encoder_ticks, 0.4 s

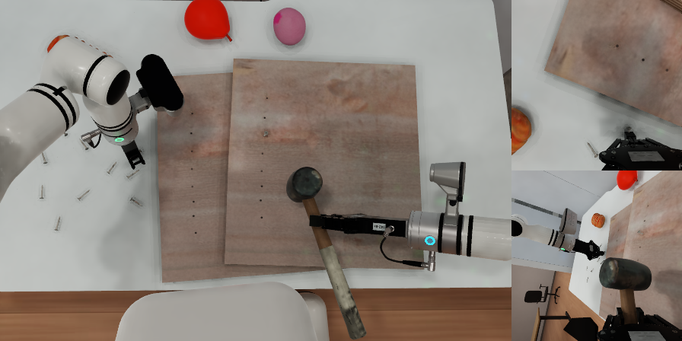R joints 8 79 45 64 -33 61 -56, 232 -139 121, 15 88 -44, 17 -47 -87, 24. L joints -68 -104 156 29 -92 -63 32, 373 188 11, -4 7 -100, -89 -46 1, 1. Camera 144 -11 881, 22 -3 -98, -2 -100 3
2138,2952,2562,2777,1674,2740,1413,24,1279,862,3824,2375,1000,1331,2417,1

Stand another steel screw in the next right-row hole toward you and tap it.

2138,2952,2562,2777,1674,2740,1413,0,1274,882,3826,2400,1004,1319,2770,0
